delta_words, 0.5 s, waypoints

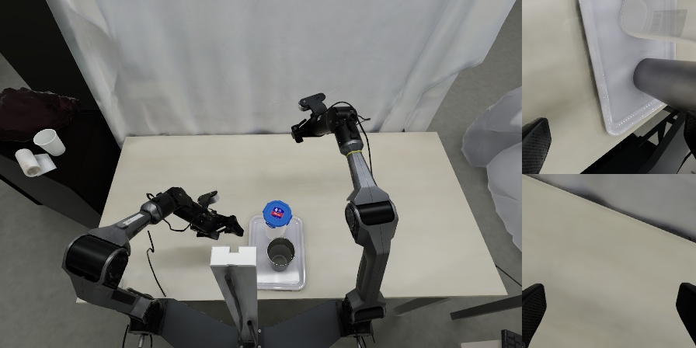R 152 718 638, -24 81 53, 91 -1 41, 99. L -109 857 334, 59 80 -12, 79 -60 -13, 98. Camera 990, 0 84 54, 100 0 0

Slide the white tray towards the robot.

R right 0 open 1 L left 3 up 7 away 1 tipaway 1 tipleft 1 open 1
